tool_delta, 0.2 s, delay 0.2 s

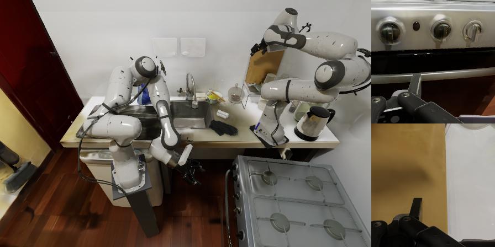R 504 495 1254, -16 86 48, -94 1 -33, 89. L 96 895 519, 84 44 -33, -32 -10 -94, 89. Camera 908, 0 68 73, 100 0 0

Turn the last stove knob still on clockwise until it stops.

done
